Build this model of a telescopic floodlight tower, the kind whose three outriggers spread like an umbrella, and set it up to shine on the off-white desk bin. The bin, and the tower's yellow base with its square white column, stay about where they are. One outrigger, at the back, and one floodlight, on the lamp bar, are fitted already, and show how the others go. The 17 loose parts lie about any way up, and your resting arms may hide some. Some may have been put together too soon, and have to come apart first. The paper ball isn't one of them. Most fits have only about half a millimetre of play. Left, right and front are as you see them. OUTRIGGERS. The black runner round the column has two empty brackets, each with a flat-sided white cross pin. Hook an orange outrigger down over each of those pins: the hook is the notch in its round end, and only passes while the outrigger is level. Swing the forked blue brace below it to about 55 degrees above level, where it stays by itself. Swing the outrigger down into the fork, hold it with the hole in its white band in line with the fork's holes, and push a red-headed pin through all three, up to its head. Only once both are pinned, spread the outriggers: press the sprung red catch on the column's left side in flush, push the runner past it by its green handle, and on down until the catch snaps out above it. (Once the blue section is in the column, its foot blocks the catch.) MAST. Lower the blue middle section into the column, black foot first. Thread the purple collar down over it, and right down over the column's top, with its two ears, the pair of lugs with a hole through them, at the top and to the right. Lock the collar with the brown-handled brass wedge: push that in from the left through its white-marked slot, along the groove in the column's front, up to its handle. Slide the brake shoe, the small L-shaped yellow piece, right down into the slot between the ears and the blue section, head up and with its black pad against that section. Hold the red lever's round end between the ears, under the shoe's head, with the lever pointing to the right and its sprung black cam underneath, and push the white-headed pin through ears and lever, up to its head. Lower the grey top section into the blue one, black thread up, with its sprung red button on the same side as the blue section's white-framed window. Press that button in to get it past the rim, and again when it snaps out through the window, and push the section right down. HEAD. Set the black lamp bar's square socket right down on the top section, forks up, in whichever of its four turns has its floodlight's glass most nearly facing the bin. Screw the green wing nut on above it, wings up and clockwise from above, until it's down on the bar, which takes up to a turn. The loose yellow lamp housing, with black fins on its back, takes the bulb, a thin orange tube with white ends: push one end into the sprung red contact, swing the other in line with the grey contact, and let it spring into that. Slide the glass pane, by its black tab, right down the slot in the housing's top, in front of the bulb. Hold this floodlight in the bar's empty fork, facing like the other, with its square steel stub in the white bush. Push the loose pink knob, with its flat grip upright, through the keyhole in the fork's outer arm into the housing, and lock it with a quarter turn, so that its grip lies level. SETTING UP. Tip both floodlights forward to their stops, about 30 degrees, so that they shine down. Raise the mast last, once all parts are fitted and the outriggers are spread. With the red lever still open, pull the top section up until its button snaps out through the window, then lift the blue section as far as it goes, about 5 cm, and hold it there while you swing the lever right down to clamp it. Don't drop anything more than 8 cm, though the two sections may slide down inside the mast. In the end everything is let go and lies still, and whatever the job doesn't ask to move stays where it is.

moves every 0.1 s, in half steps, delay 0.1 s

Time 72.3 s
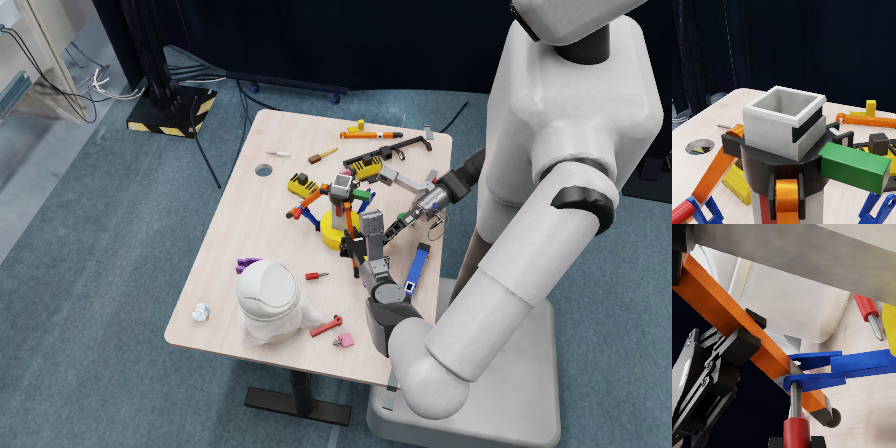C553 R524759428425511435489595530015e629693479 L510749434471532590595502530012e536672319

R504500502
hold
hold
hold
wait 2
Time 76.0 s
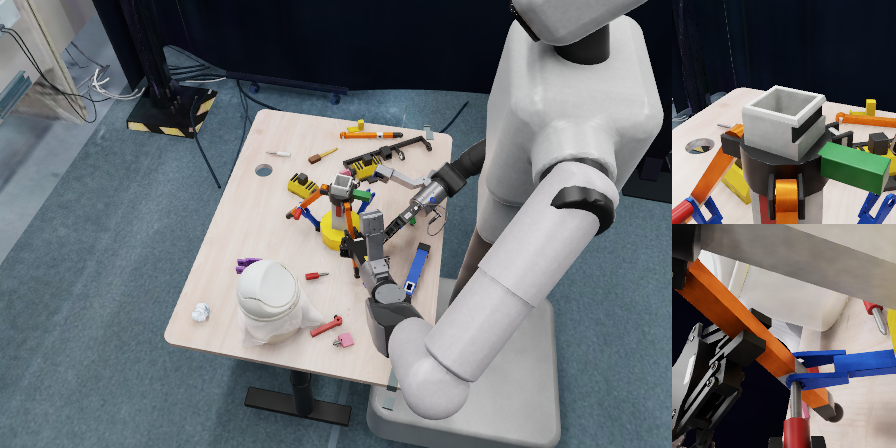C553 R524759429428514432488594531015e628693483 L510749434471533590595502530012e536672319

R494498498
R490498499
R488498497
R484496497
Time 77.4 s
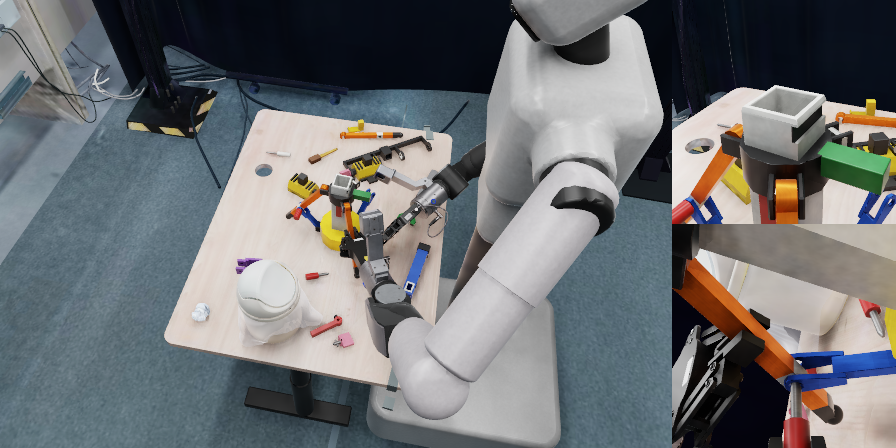C553 R524759428428513432489594531015e628693482 L510749434471533590595502530012e536672319

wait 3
R498498500500496498490
R498498496500494496490
R494498498
R492498495
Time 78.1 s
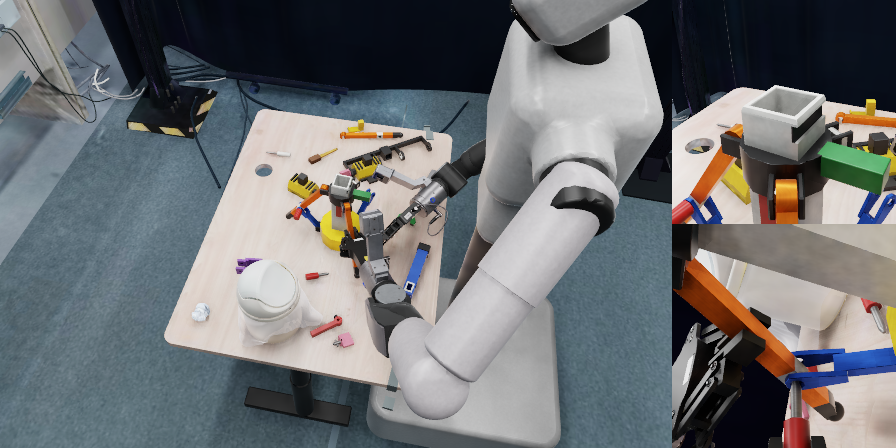C553 R524759428429515431489595531015e628693483 L510749434471533590595502530012e536672319

R490498495
R490498493
R484498493
R500500500
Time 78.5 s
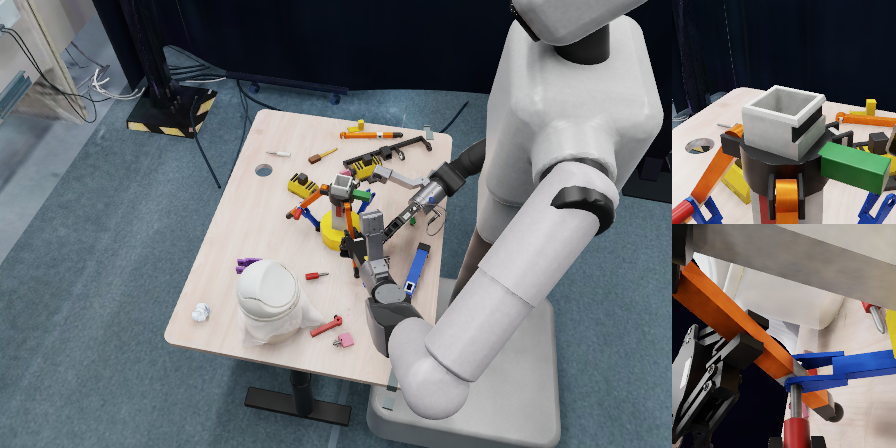C553 R524759428430515430490595531015e628693483 L510749434471533590595503530012e536672319

R500500500
hold
hold
hold
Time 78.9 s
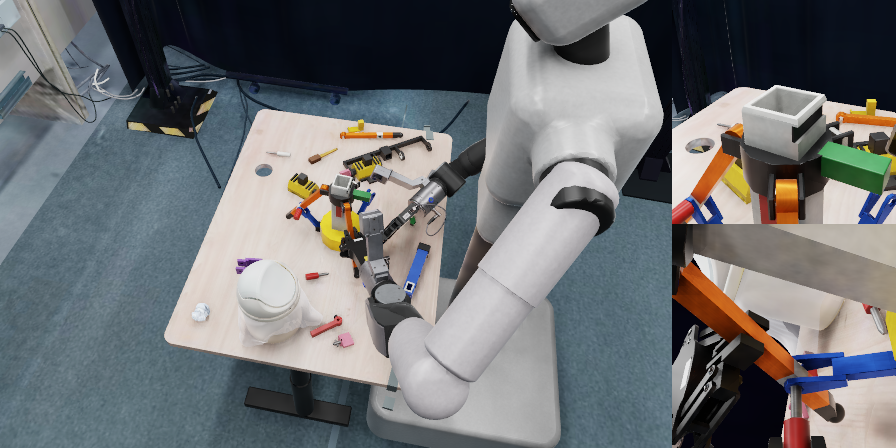C553 R524759428430515430489595531015e627693483 L510749434471533590595502530012e536672319

R502500500
R506500502
R506500502
hold
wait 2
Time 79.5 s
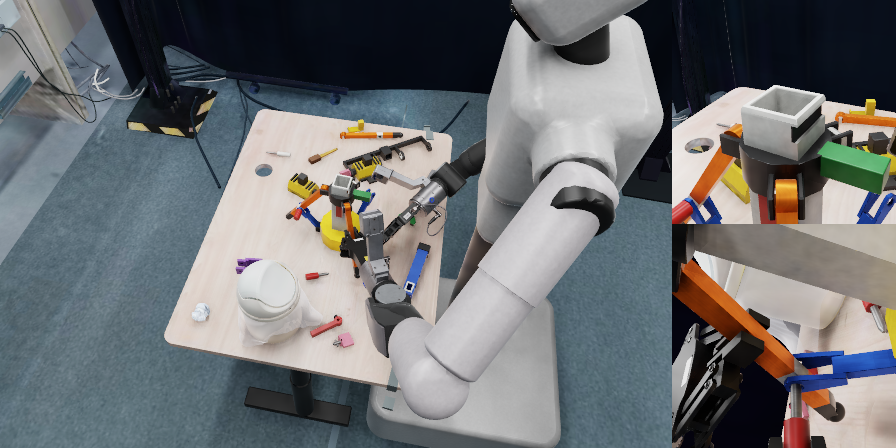C553 R524759428430515430489595531015e628693483 L510749434471533590595502530012e536672319

R500496500500504500490
R500494500500508502490
R498494498
R494496498
R490498497
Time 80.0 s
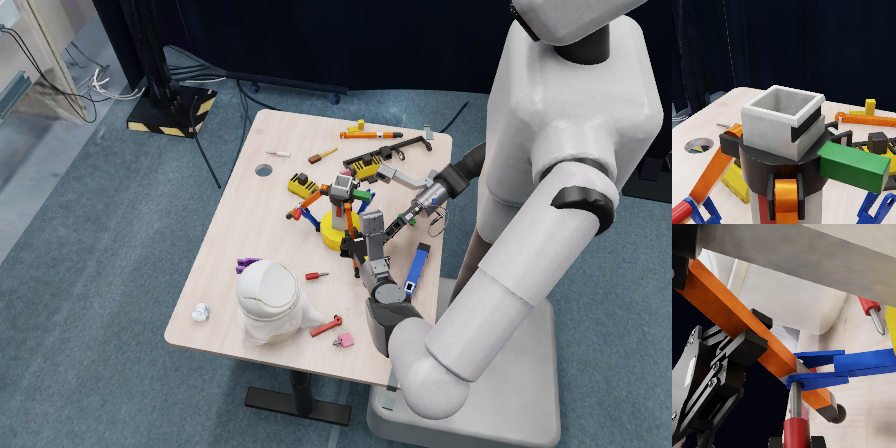C553 R525759428427514433490594531015e629692482 L510749434471533590595502530012e536672319

R488498497
R484498495
R480496495
R500500500
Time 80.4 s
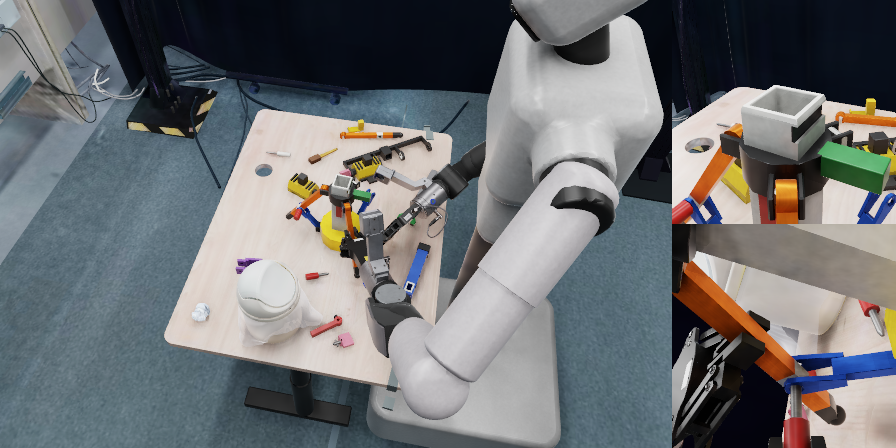C553 R524759428428515433490595531015e629693481 L510749434471533590595502530012e536672319

R500500500500500500490
hold
hold
hold
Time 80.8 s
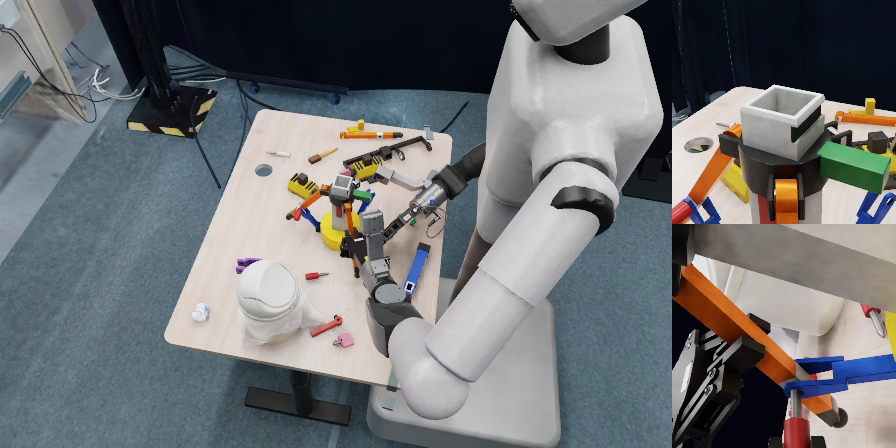C553 R523759428428514433490595531015e628693481 L510749434471533590596502530012e536672319

hold
R502500500
R506500502
R506500502
R504500500
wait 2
R500498500
R498494498500496502490
R496496498
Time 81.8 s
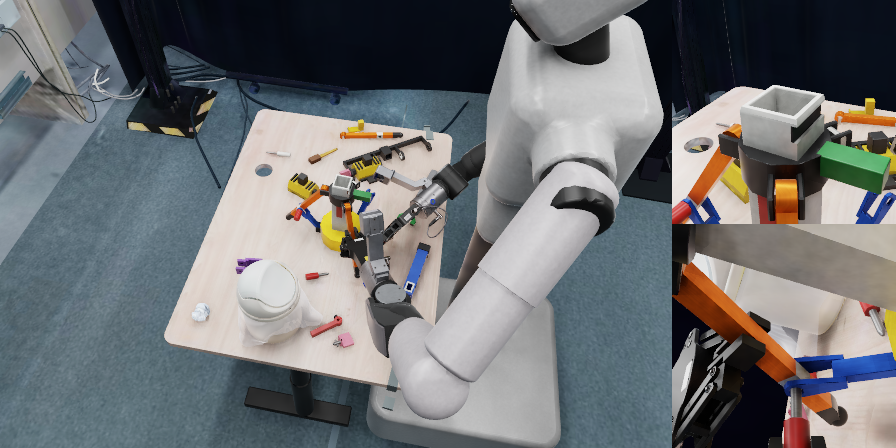C553 R524759428428515432490594531015e628693482 L510749434471533590596502530012e536672319

R492496495
R488496493
R484498493
R482496493
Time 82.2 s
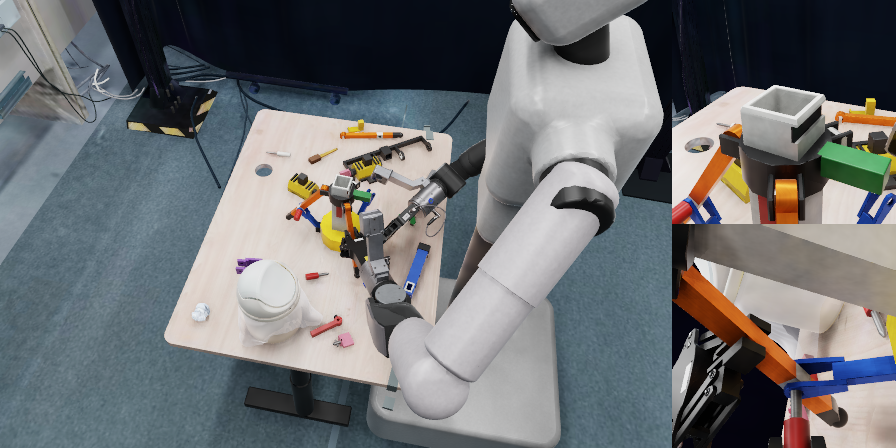C553 R523759427429515431489594531015e627693482 L510749434471533590595502530012e536672319

R500500500
R500500500
hold
hold
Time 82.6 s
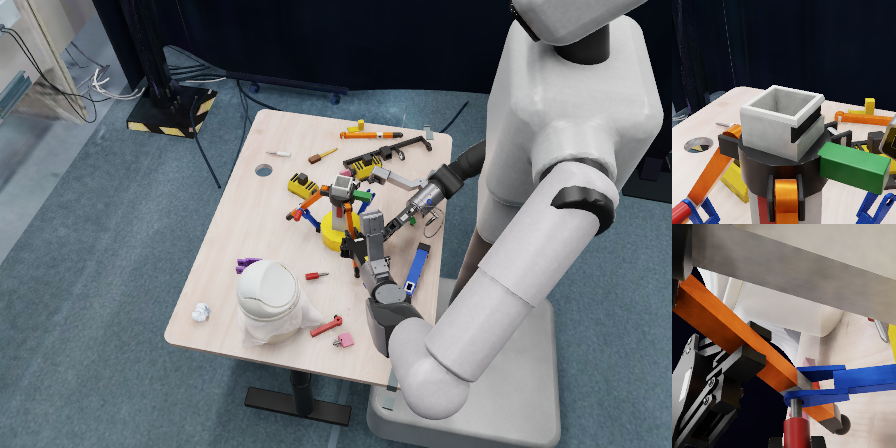C553 R522759427429514431489594531015e626693482 L510749434471533590596502529012e536672319

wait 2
R500500494500496498490
R503502488500494498490
R505500488
R503502484500494498490
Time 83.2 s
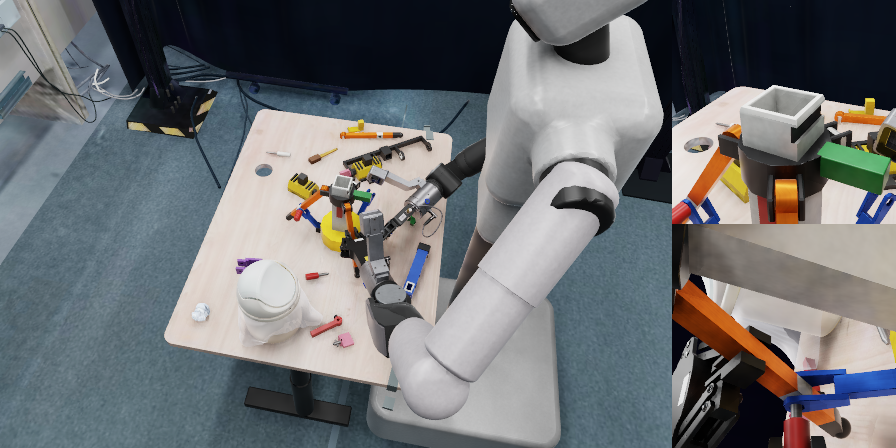C553 R521759427430515431489594531015e626694482 L510749434471533590596502529012e536672319

R501502480500494498490
R497502480498494498490
R495502480
R500500500500500500490
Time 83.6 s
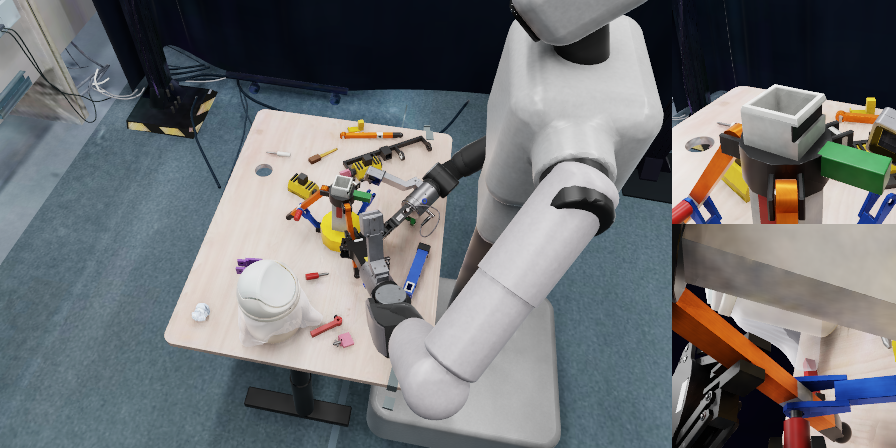C553 R520759426431515429489594531015e624694482 L510749433471533590595503530012e536672318

R500500500
hold
hold
hold
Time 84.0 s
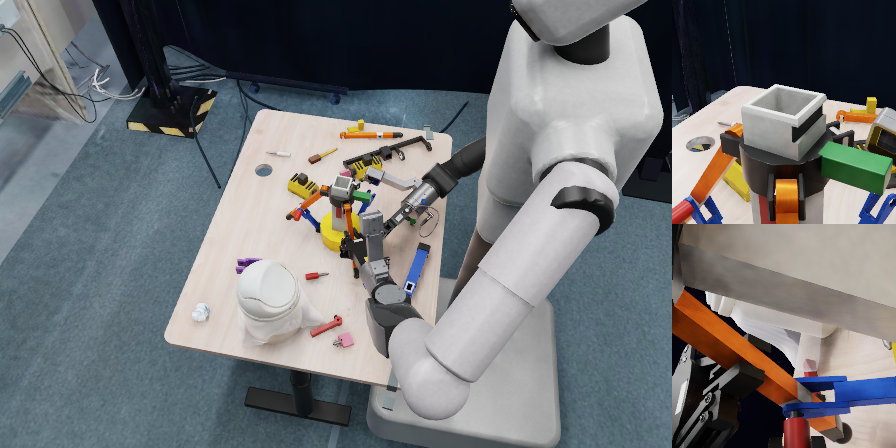C553 R519759426431515430489594531015e624694482 L510749434471533590595503530012e536672318

R501500492
R501502486
R501502486
R503502482498498500490
R505502480
R503502480
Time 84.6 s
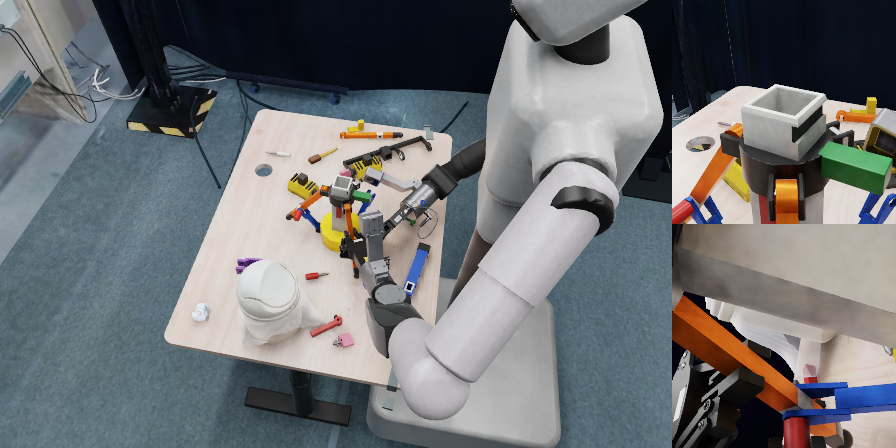C553 R519759426430514431489594531015e624695481 L510749433471533590595503530012e536672318

R501502480
R500500500500500500490
R500500500 L504498502
L504498502
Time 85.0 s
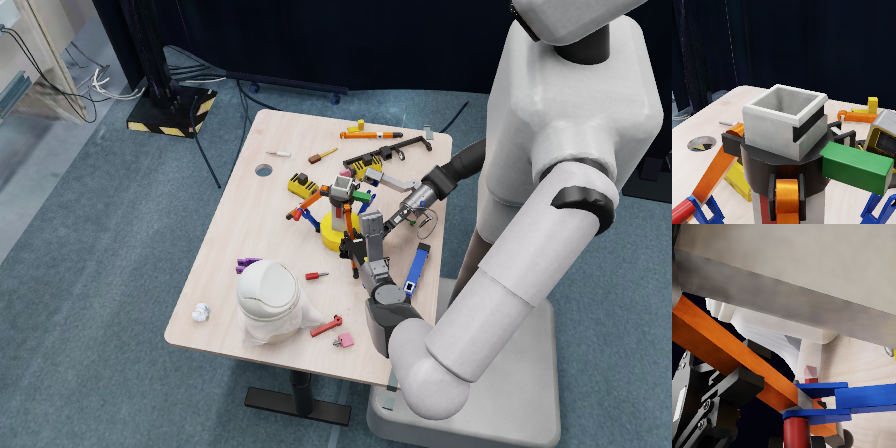C553 R518759426430514430489594531014e624695481 L510749433471533590595503530012e536672318

L504498502
R500500498500500500514 L504498502500500498514
R500500498500500500507 L504498502500500498507
hold
L496504498
L496504498
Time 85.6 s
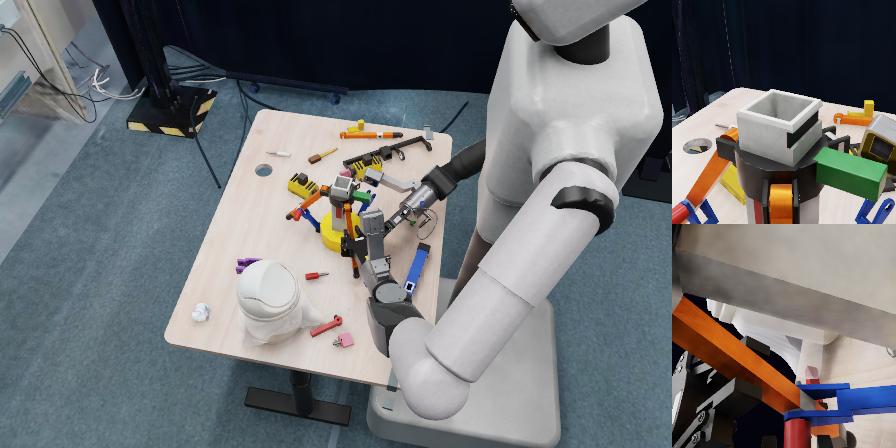C553 R518759425429514431489595531021e624695481 L510749434471533590595502530020e536672318

L498502498
L498502498
L498502498
L498502498
L498502498
L498502498
L498502498
L498502498
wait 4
R511498511 L498504496
R522496522 L498504496
R532496534 L498502496
R533496539
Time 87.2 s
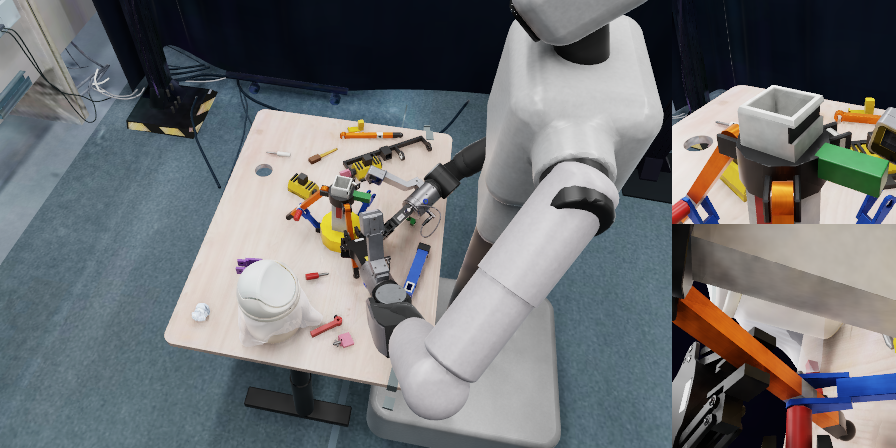C553 R521758427430514430488594531021e625694482 L510749434471533590595502530019e536671318

R520498526 L503494480
R507500511 L509488463
R498498504 L511486459494506504500
R498498504 L511486465487512507500
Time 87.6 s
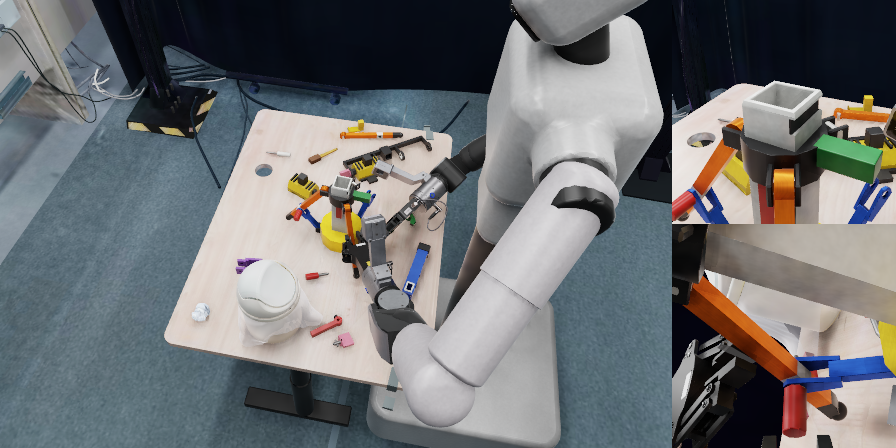C553 R525758431430514430489594531021e628692485 L513748428473535590596503528019e537668315

R498498504 L495486480481516511512
R498500504 L489490491477522512512
R500500504 L482488501477524514508
R500500504 L478488498477524516500
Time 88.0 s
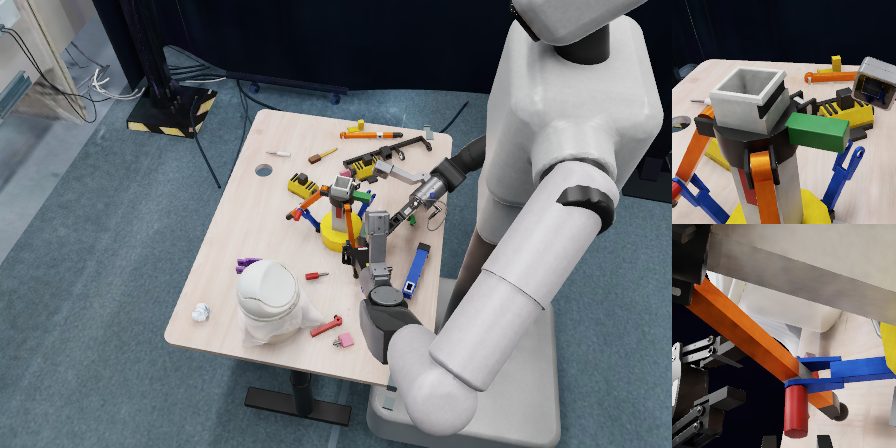C553 R525758431430514430488594531021e628692485 L512748425483548586598514511030e535661311

R498500504 L478488498479524516500e486476497
R498500504 L474488498479522514500e486478499
R498500504 L470488500477522514500
R500500504 L468486500477524516500
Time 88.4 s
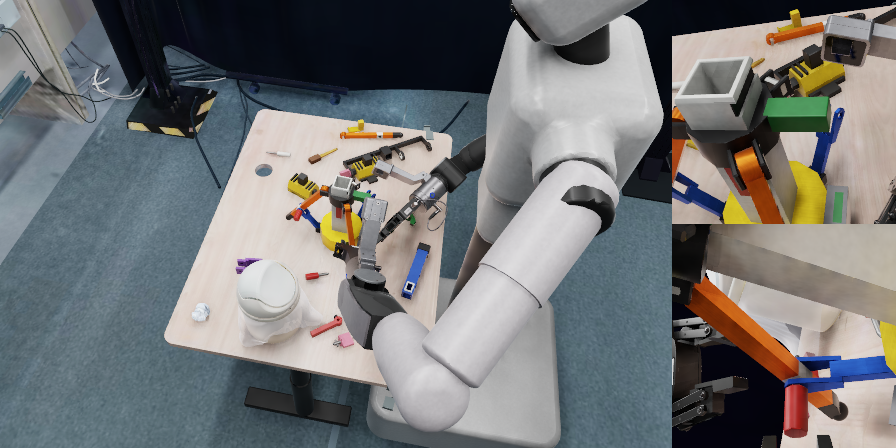C553 R525758431430514430488594531021e628692485 L509748423493562578597524490030e531656311

R500500504 L468486502479524516500
R498500504 L470490500479524514500
R498500504 L468492500477524514500
R498500504 L462492497477524516500
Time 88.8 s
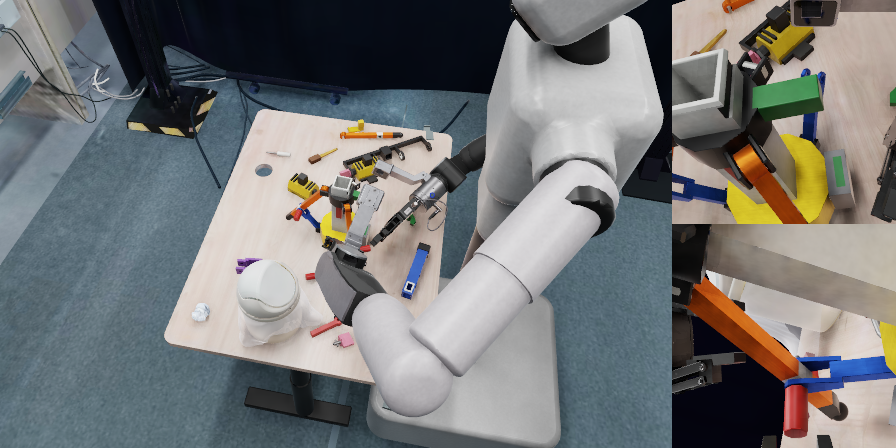C553 R525758431430514430488594531021e628692485 L504747423499575567590529469030e525651315

R500500504 L462492499477524516500
R500500504 L462496497477524514500
L464496499477524514500
L462498497475524516500
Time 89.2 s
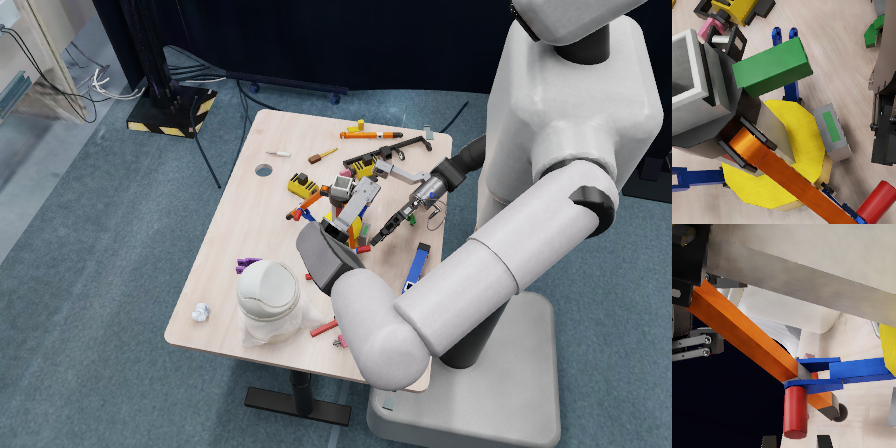C553 R525758431430514430488594531021e628692485 L498747421502585552580530448030e519647321

L464500499477524516500e475488538
L464500499477524514500e477490538
L466502499477524514500
L466502501477524514500
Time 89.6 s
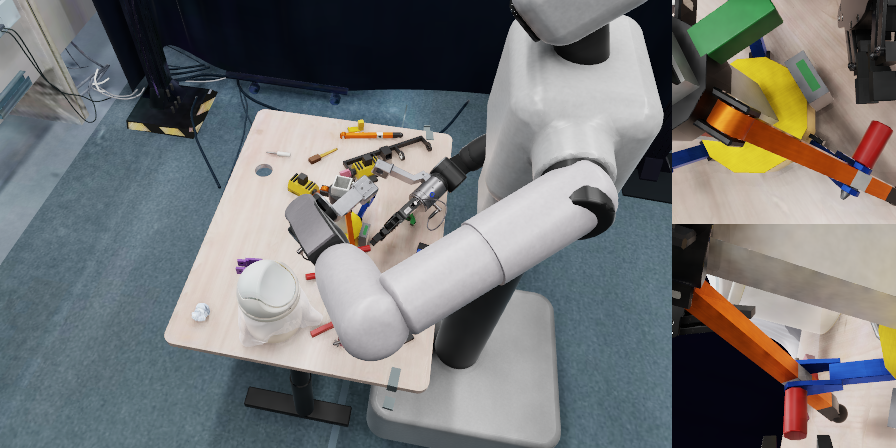C553 R524758431430514430488594531021e628692485 L492748420501593538568527432030e514645328

L470510498475524514500
L470510498475524514500
L474512498477524514500
L476516500477526514500
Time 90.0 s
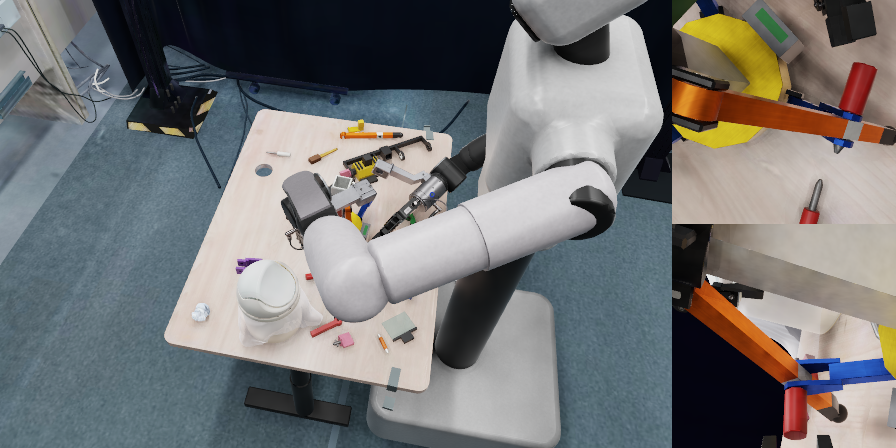C553 R524758431430514430488594531021e628692485 L486751419495598518550518415030e509642340

L482518499477524512500
L486516501481520511500
L488514501485516509500
L492512501487512507500
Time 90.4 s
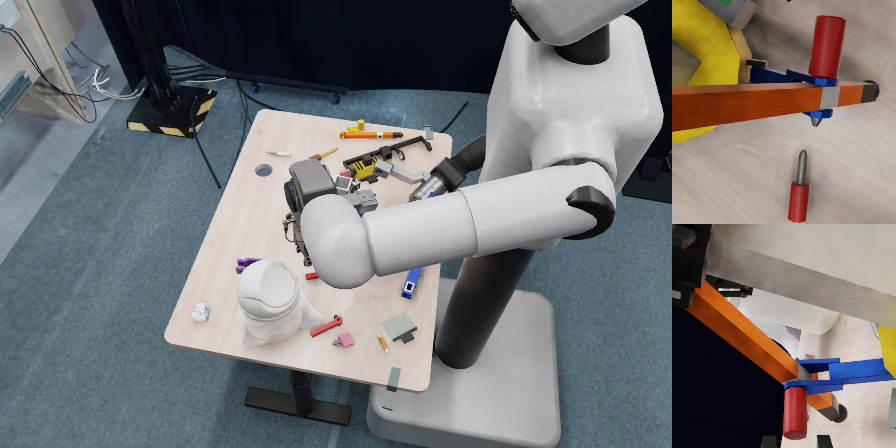C553 R524758431430514430488594531021e628692485 L483754418489599506537510408030e507641349

L494512502487512507500
L494512502487512507500
L494512500488512505500
L494510500492508503500e501512514
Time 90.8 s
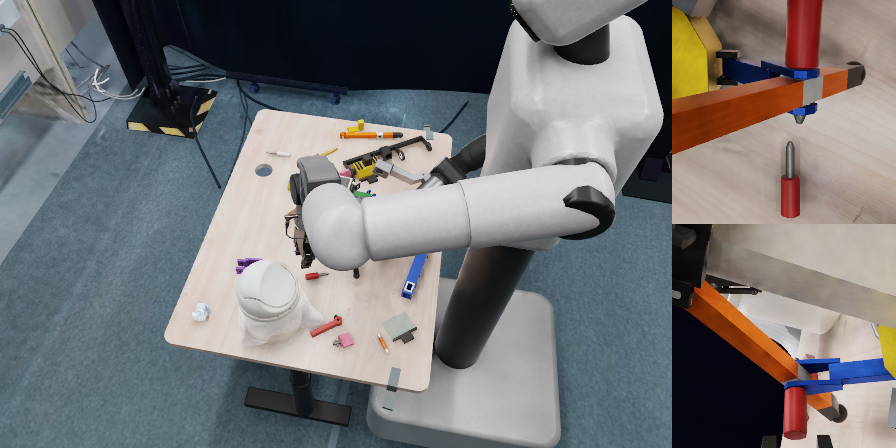C553 R524758431430514430488594531021e628692485 L482757418484599497528502404030e506641355

L498504502e502510502
L504502504
hold
hold
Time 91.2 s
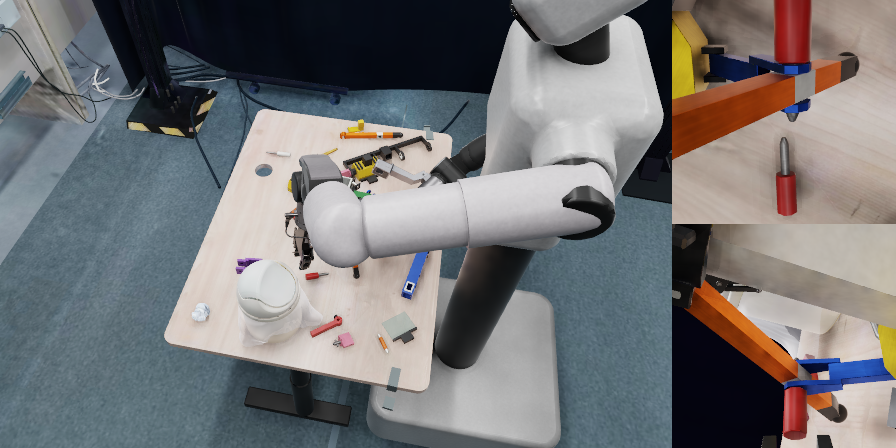C553 R524758431430514430489594531021e628692485 L481758418483599496526501403030e507643357

hold
L504510502502500494500
L508520503503500488500
L512532503505500484500
L514538505505500482500
L514542503505498480500
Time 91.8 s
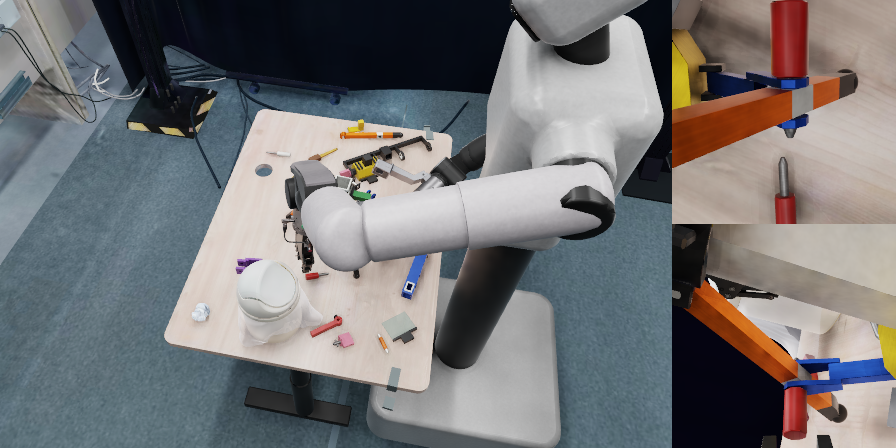C553 R524758431430514430489594531021e628692485 L484763418494600498526500403030e508647358

L512542507505498480500
L510538505503498484500
L508532505503498488500
L506524504503500492500
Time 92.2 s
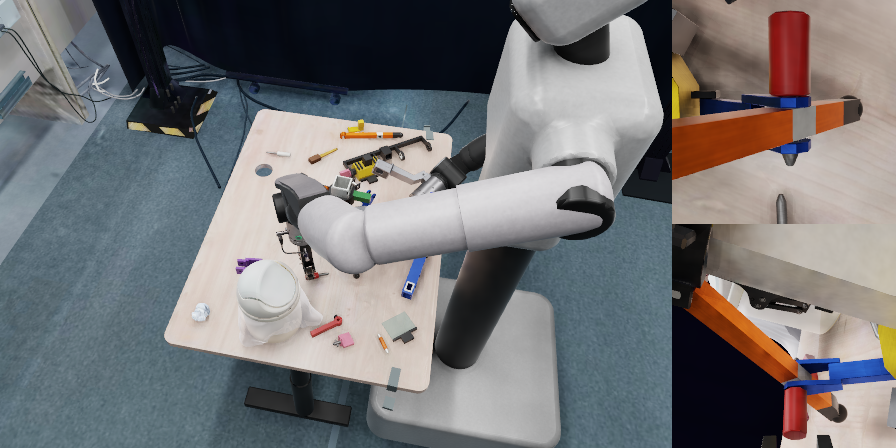C553 R524758431430514430489594531021e628692485 L486771418506600501527499404030e510653361

L504520504
L504518504
L504516504502500498500e508520501
L504510502e506516496
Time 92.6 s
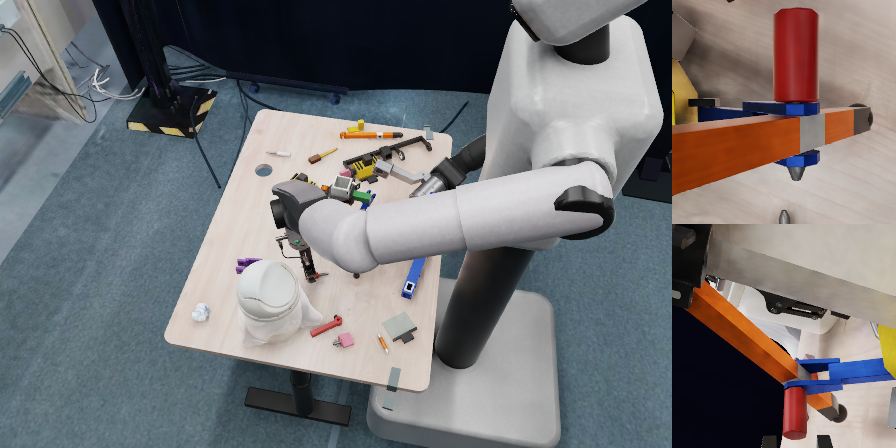C553 R524758431430514430489594531021e628692485 L486774419508600502526500403030e511656363

L504510502
L502514500
L502516502
L504510502
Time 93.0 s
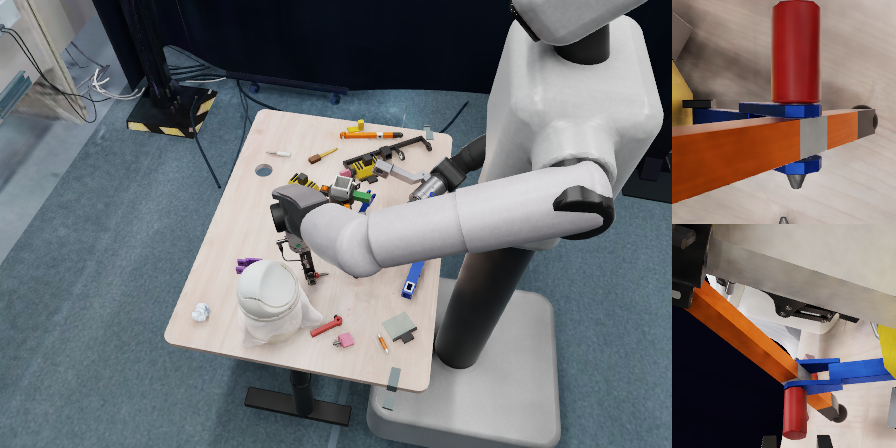C553 R524758431430514430489594531021e628692485 L487777419508600502527500404030e512658363

L502504500500500500476
L500502500500500500476
L500502502500500500486
L500500502500500500493
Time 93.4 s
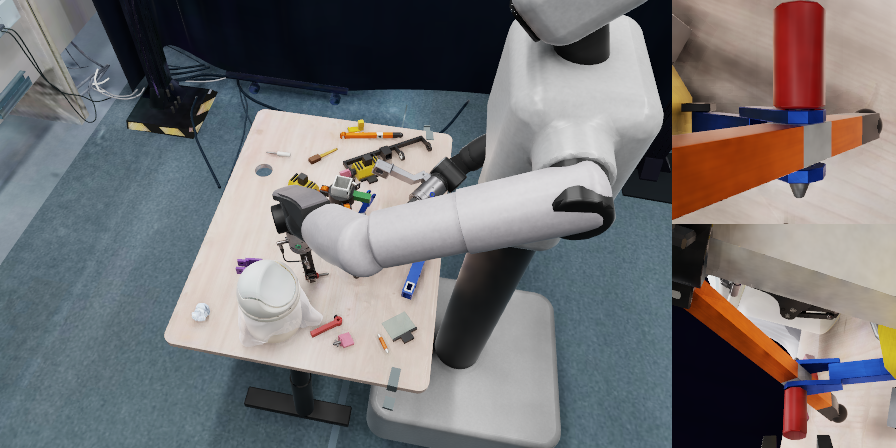C553 R524758431430514430489594531021e629692485 L487777419508600502527500404014e512659363

L502500500500500500493
L502502500500500500493
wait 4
R515496517 L502482500
R532494532 L502464502
R545492545 L498440502502496500490
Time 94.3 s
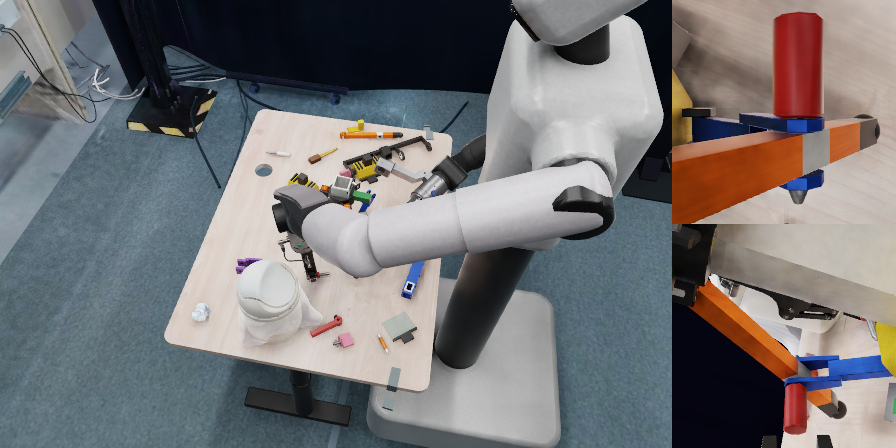C553 R527757435429514430489595531021e630690486 L488775419509600501527499404014e511657361

R550490550 L496426502502490502490
R541492541 L494438500502490502490
R521498518 L502438500502484500490
R504498502 L508430495502476500490
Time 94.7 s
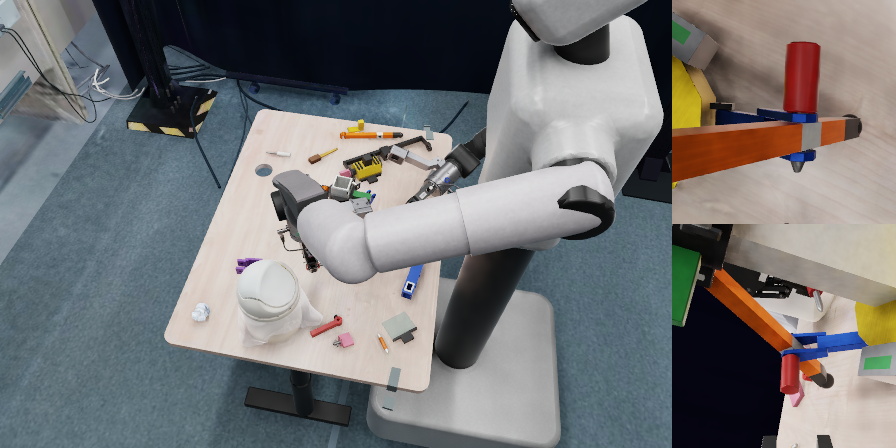C553 R535756442430515430489594531021e635686490 L489763418508600502536499407014e509650354

R498496498 L506438496502480502490e497476454
R498496498 L515450489502476502490e504484452
L529456484502468500490
L540472477500466500490
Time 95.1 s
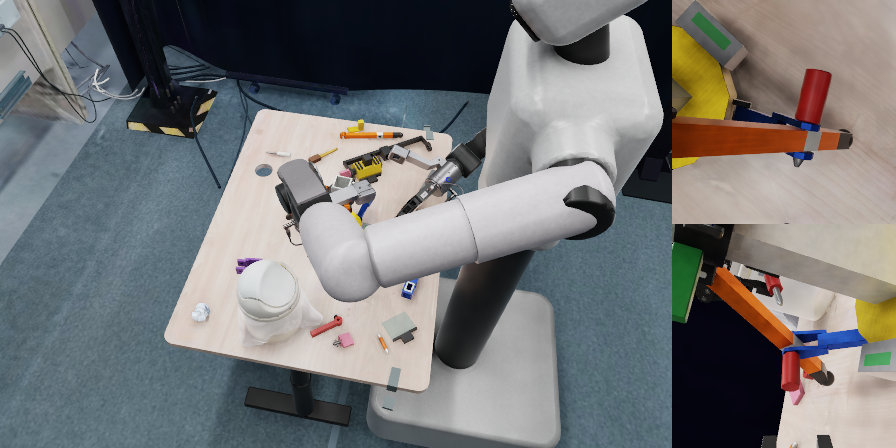C553 R535756442430514430489595531021e635686490 L493753415507600504554500416014e509646345

L542488477500468500490
L550508474502468500490
L552520472502466500490
L556532470502466498490
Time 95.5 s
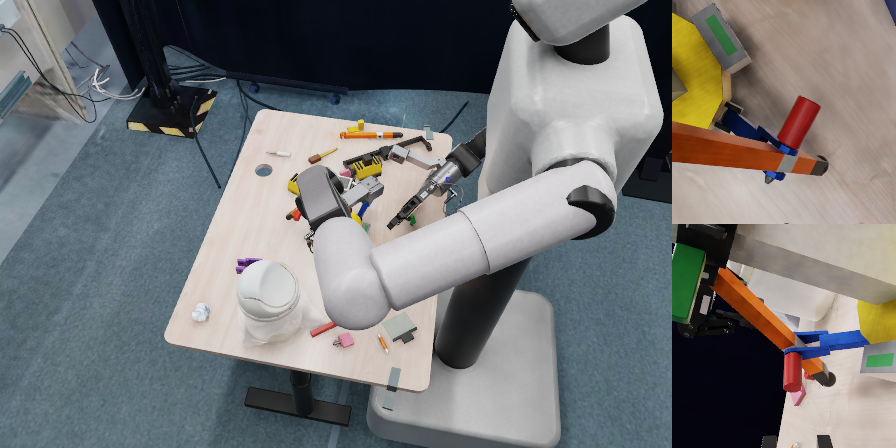C553 R535756442430514430489594531021e635686490 L501754409504600506574500432014e512648336

L556538472502466498490
L554542470500464498490
L550544474500464498490
L544540479500466498490
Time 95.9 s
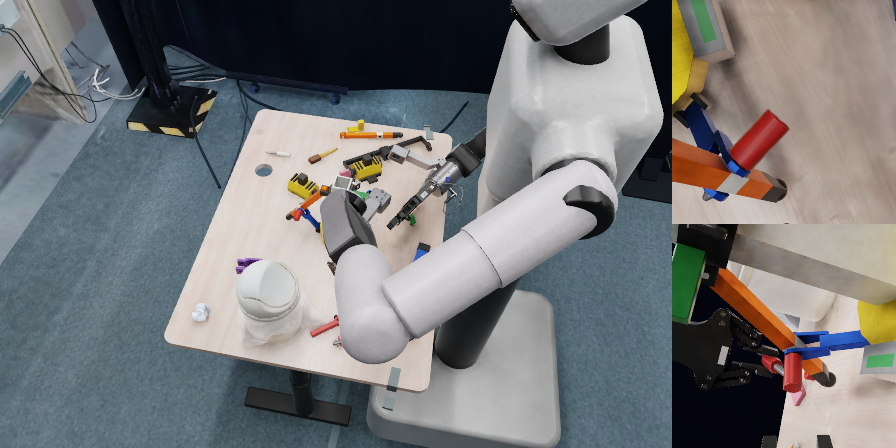C553 R535756442430514430489594531021e635686490 L511762403503600507589501454015e518656329

L538536481500466498490
L523520492502480500490e531534482
L514514495502482500490e529532486
L512514497500472500490
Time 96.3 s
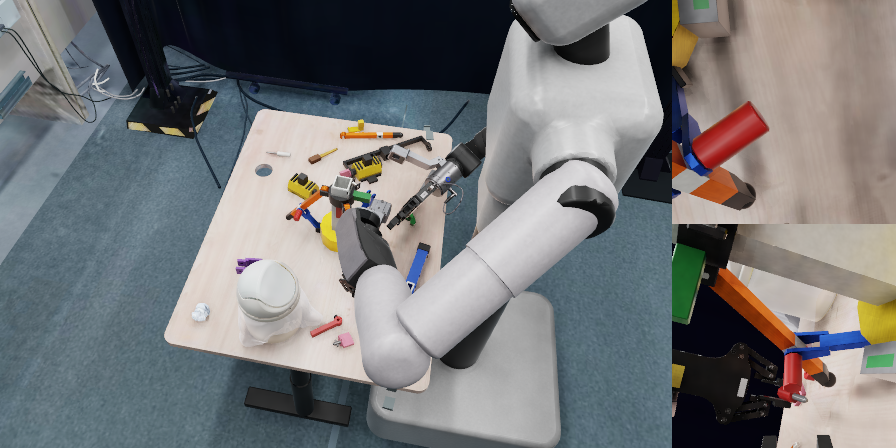C553 R535756442430514430489594531021e635686490 L516768401501600508596501470015e525664325

L510522495500480498490
L506524500502492498490
L496522500
L498514502
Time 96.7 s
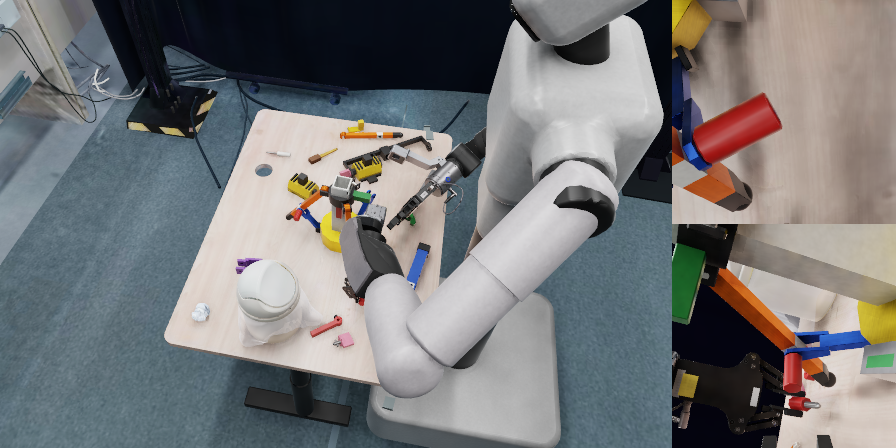C553 R535756442430514430489594531021e635686490 L518772400502600508598500480015e528668324

L498510502
L496512504
L496514504
L496514502
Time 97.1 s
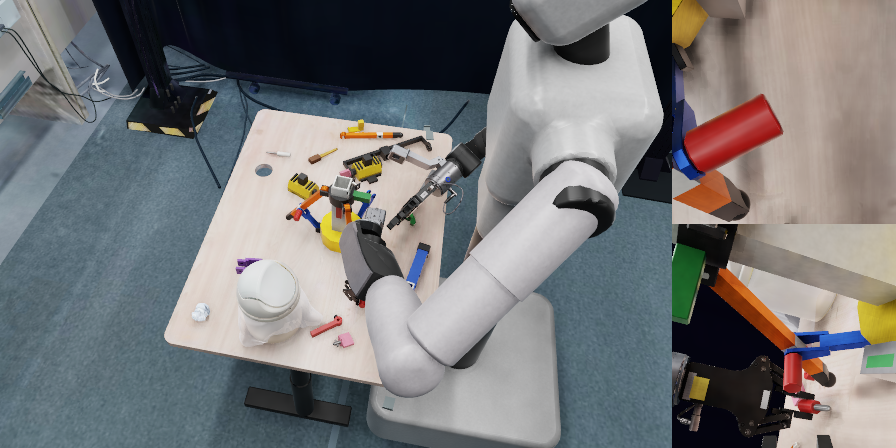C553 R535756442430514430489594531021e635686490 L518774400502600508598500480015e529669325

L498510502
L498504502
hold
hold
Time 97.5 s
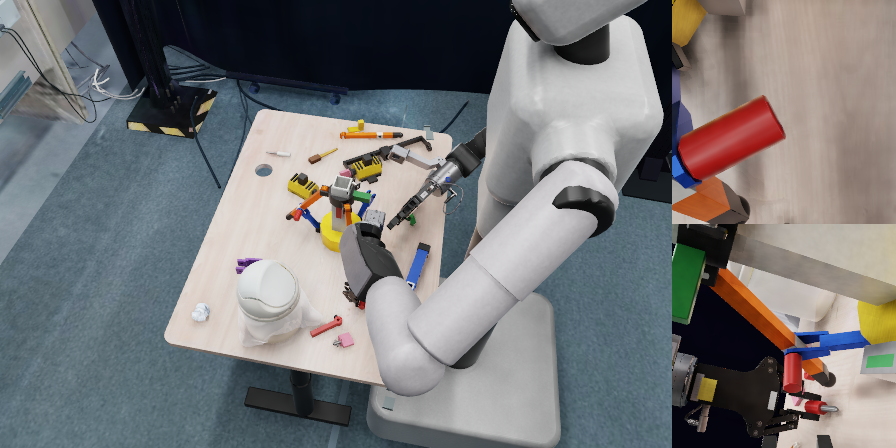C553 R535756442430514430489594531021e635686490 L518776400502600508598500480015e529670326

hold
L498502502
L498504502500498502490
L500504500
L500504500
L498504500
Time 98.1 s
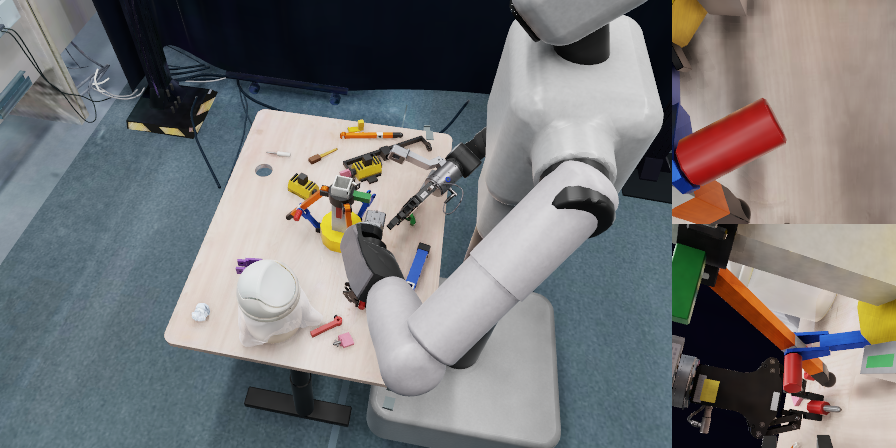C553 R535756442430514430489594531021e635686490 L517777400501600508598501481015e529671326

L498506502
L500500500
L500500500
L500498500
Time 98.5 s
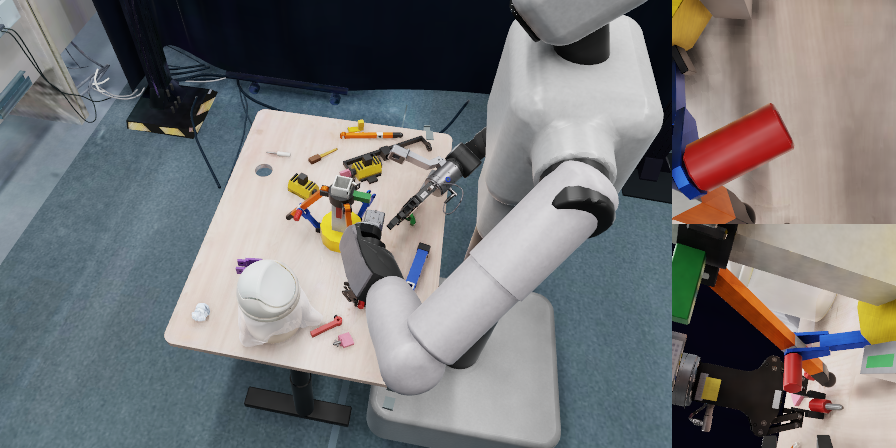C553 R535756442430514430489594531021e635686490 L517777401501600508598501481015e529671326

hold
L500498498500500500514
L500500498500500500510
L500500498500500500507
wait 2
